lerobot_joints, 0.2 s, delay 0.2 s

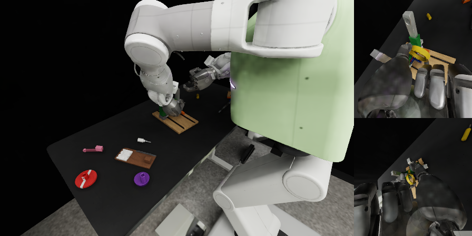R joints 30 -41 39 119 120 -4 30, 421 -50 212, 95 -3 -32, -1 -100 8, 28, tips -46 -77 197, -43 -113 197, -24 -79 96, -4 -83 91, 16 -88 80. L joints 99 -24 -47 77 78 -17 -28, 441 16 105, 29 -91 -30, -60 7 -80, 61, tips -51 61 200, -51 134 200, -25 76 99, -5 79 94, 14 82 85. Camera -67 610 564, 53 -62 -57, -76 -65 0
{"right_j1.pos": 29.7, "right_j2.pos": -41.2, "right_j3.pos": 38.9, "right_j4.pos": 118.5, "right_j5.pos": 120.0, "right_j6.pos": -4.3, "right_j7.pos": 29.7, "right_grip.pos": 30, "right_thumb_x.pos": -45.8, "right_thumb_y.pos": -77.5, "right_thumb_z.pos": 196.9, "right_index_x.pos": -43.5, "right_index_y.pos": -113.0, "right_index_z.pos": 197.5, "right_middle_x.pos": -23.9, "right_middle_y.pos": -78.6, "right_middle_z.pos": 96.1, "right_ring_x.pos": -4.3, "right_ring_y.pos": -82.7, "right_ring_z.pos": 90.7, "right_little_x.pos": 16.3, "right_little_y.pos": -88.3, "right_little_z.pos": 79.6, "left_j1.pos": 99.2, "left_j2.pos": -24.1, "left_j3.pos": -46.8, "left_j4.pos": 77.3, "left_j5.pos": 78.5, "left_j6.pos": -16.7, "left_j7.pos": -28.0, "left_grip.pos": 64, "left_thumb_x.pos": -50.9, "left_thumb_y.pos": 60.7, "left_thumb_z.pos": 199.9, "left_index_x.pos": -51.2, "left_index_y.pos": 134.5, "left_index_z.pos": 200.1, "left_middle_x.pos": -24.8, "left_middle_y.pos": 76.3, "left_middle_z.pos": 99.4, "left_ring_x.pos": -4.7, "left_ring_y.pos": 78.7, "left_ring_z.pos": 94.2, "left_little_x.pos": 14.1, "left_little_y.pos": 82.2, "left_little_z.pos": 84.5}

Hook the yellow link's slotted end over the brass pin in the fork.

{"right_j1.pos": 29.7, "right_j2.pos": -41.2, "right_j3.pos": 38.9, "right_j4.pos": 118.5, "right_j5.pos": 120.0, "right_j6.pos": -4.3, "right_j7.pos": 29.7, "right_grip.pos": 32, "right_thumb_x.pos": -45.5, "right_thumb_y.pos": -77.9, "right_thumb_z.pos": 196.8, "right_index_x.pos": -43.2, "right_index_y.pos": -112.1, "right_index_z.pos": 197.2, "right_middle_x.pos": -23.9, "right_middle_y.pos": -78.6, "right_middle_z.pos": 96.1, "right_ring_x.pos": -4.3, "right_ring_y.pos": -82.7, "right_ring_z.pos": 90.7, "right_little_x.pos": 16.3, "right_little_y.pos": -88.3, "right_little_z.pos": 79.6, "left_j1.pos": 99.3, "left_j2.pos": -24.1, "left_j3.pos": -46.8, "left_j4.pos": 77.4, "left_j5.pos": 78.5, "left_j6.pos": -16.7, "left_j7.pos": -27.9, "left_grip.pos": 64, "left_thumb_x.pos": -51.0, "left_thumb_y.pos": 60.4, "left_thumb_z.pos": 200.0, "left_index_x.pos": -51.2, "left_index_y.pos": 134.5, "left_index_z.pos": 200.1, "left_middle_x.pos": -24.8, "left_middle_y.pos": 76.3, "left_middle_z.pos": 99.4, "left_ring_x.pos": -4.8, "left_ring_y.pos": 78.8, "left_ring_z.pos": 94.1, "left_little_x.pos": 14.1, "left_little_y.pos": 82.2, "left_little_z.pos": 84.5}
